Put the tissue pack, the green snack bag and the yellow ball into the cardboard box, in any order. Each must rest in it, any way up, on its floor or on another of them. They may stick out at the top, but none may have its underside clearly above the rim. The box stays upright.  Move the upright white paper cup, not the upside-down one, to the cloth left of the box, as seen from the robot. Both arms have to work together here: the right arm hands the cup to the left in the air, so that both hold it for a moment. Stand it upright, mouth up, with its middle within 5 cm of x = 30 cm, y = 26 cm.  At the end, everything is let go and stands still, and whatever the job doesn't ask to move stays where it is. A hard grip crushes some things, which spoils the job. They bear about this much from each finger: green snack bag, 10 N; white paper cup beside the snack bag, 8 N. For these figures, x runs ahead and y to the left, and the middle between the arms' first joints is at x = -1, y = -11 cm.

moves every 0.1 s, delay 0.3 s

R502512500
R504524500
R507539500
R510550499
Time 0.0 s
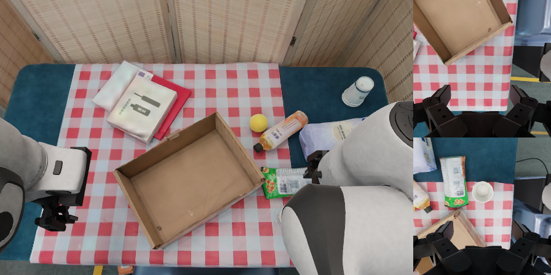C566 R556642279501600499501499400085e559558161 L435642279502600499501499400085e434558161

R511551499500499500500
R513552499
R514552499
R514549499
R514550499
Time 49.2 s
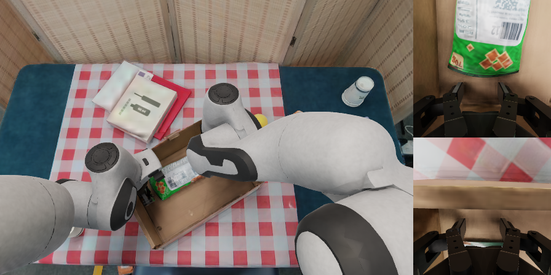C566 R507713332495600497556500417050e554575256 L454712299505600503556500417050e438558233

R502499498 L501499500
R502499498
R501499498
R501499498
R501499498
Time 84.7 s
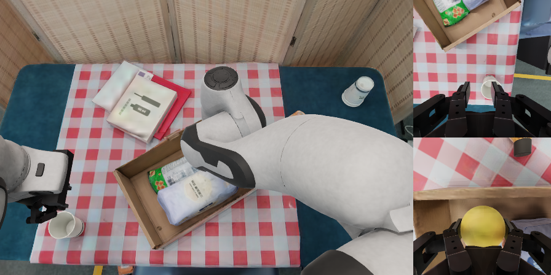C566 R511699333501600499552499415055e550567246 L424649281500600500503500400032e428557164

R497514506
R497513506
R498513506
R498512507
R498512507
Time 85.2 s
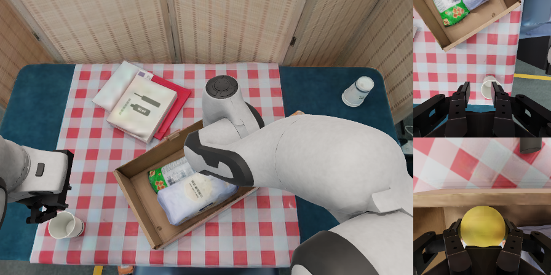C566 R511705332501600499553499415055e550570249 L424649281500600500503500400032e428557164

R497512507
R497509507
R497506507
R497503508
R497501508
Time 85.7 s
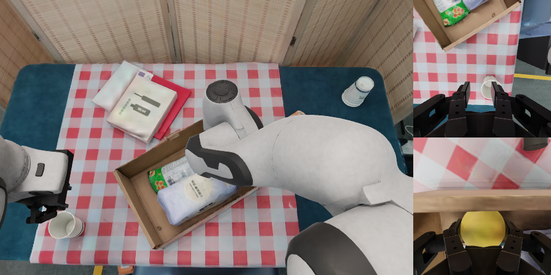C566 R511709332501600499553499415055e550572251 L424649281500600500503500400032e428557164

R497501507
R498501505
R499502502
hold
hold
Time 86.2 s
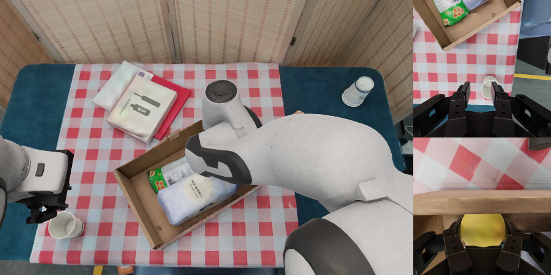C566 R510709334500600500553500415055e550573252 L424649281500600500503500400032e428557164

hold
hold
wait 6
R500499500500500500515
R500499500500500500515
R500499500500500500515
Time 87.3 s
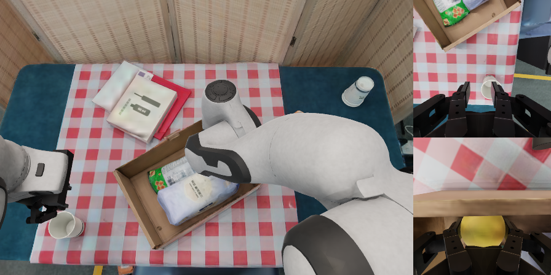C566 R510710334500600500553500415055e550573253 L424649281500600500503500400032e428557164

R500499500500500500508
R501499499
R501499499
hold
hold
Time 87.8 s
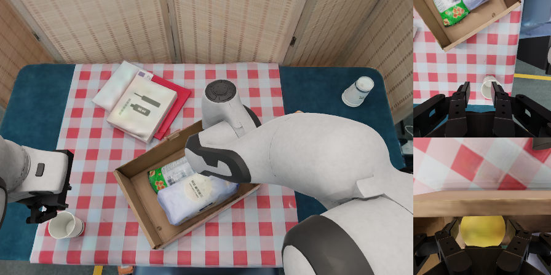C566 R510710334500600500553500415070e550573252 L424649281500600500503500400032e428557164

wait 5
R500488499
R501478499
R501457498
R501440496
R499427493
R499420492
R499419491497499502500
R499421491497499502500
